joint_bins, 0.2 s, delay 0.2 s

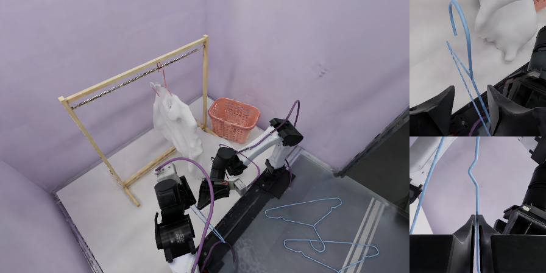R joints 64 93 55 49 -58 -68, 77 158 309, -55 83 11, 24 3 97, 3. L joints -28 48 78 -66 12 -12, 157 178 322, 61 -54 -58, -47 -83 28, 44. Camera -105 333 990, 44 -46 -77, -72 -70 0

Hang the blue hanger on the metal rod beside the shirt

128 128 128 128 128 128 0 126 130 124 134 127 127 126
